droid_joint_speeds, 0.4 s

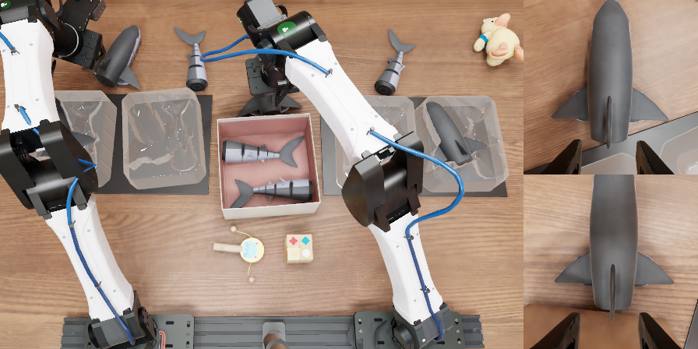R joints 30 139 136 -73 4 20, 467 2 127, 24 6 -97, 17 -99 -2, 36. L joints 16 139 134 -65 14 34, 545 362 129, 39 -15 -91, -36 -93 0, 34. Camera 28 38 907, 31 -2 -95, -1 -100 1

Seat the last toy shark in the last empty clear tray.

[0.01, -0.08, -0.21, 0.19, 0.05, 0.05, 0.61, -0.02, 0.10, 0.02, 0.07, -0.02, 0.00, 0.63]
